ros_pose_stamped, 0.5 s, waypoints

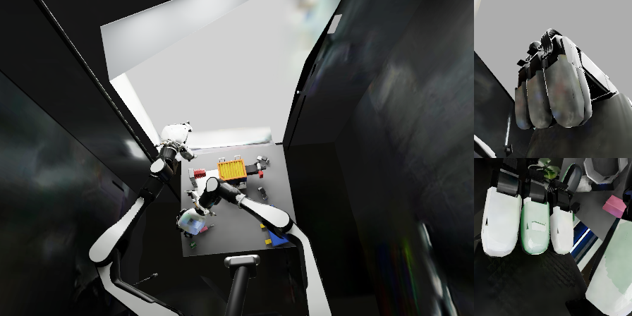R 338 213 26, -13 -15 -98, 80 -60 -1, 47, tips 47 105 72, 52 35 79, 23 78 2, 36 76 -13, 48 75 -28. L 617 194 207, 28 -69 -67, 96 16 24, 91, tips 26 -135 67, 32 -20 75, 9 -85 -1, 27 -83 -16, 40 -82 -29. Camera 74 8 1189, 43 0 -90, -4 -100 -2
right_pose: {position: {x: 0.3383, y: 0.2133, z: 0.0264}, orientation: {x: 0.891, y: 0.443, z: -0.093, w: 0.040}}
right_gripper: {position: 0.0473}
right_thumb: {thumb_x: 0.0465, thumb_y: 0.1052, thumb_z: 0.0717}
right_index: {index_x: 0.0519, index_y: 0.0354, index_z: 0.0791}
right_middle: {middle_x: 0.0227, middle_y: 0.0777, middle_z: 0.0017}
right_ring: {ring_x: 0.0361, ring_y: 0.0757, ring_z: -0.0134}
right_little: {little_x: 0.0484, little_y: 0.0748, little_z: -0.0285}
left_pose: {position: {x: 0.6171, y: 0.1942, z: 0.2070}, orientation: {x: 0.626, y: 0.664, z: -0.171, w: 0.371}}
left_gripper: {position: 0.0911}
left_thumb: {thumb_x: 0.0264, thumb_y: -0.1349, thumb_z: 0.0665}
left_index: {index_x: 0.0316, index_y: -0.0197, index_z: 0.0754}
left_middle: {middle_x: 0.0094, middle_y: -0.0851, middle_z: -0.0012}
left_ring: {ring_x: 0.0266, ring_y: -0.0827, ring_z: -0.0163}
left_little: {little_x: 0.0396, little_y: -0.0816, little_z: -0.0286}

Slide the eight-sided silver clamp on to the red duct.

right_pose: {position: {x: 0.3332, y: 0.2176, z: 0.0161}, orientation: {x: 0.889, y: 0.445, z: -0.098, w: 0.031}}
right_gripper: {position: 0.0539}
right_thumb: {thumb_x: 0.0465, thumb_y: 0.1048, thumb_z: 0.0717}
right_index: {index_x: 0.0520, index_y: 0.0360, index_z: 0.0789}
right_little: {little_x: 0.0484, little_y: 0.0748, little_z: -0.0284}
left_pose: {position: {x: 0.6171, y: 0.1943, z: 0.2070}, orientation: {x: 0.626, y: 0.664, z: -0.171, w: 0.370}}
left_gripper: {position: 0.0957}
left_thumb: {thumb_x: 0.0265, thumb_y: -0.1343, thumb_z: 0.0666}
left_index: {index_x: 0.0318, index_y: -0.0205, index_z: 0.0754}
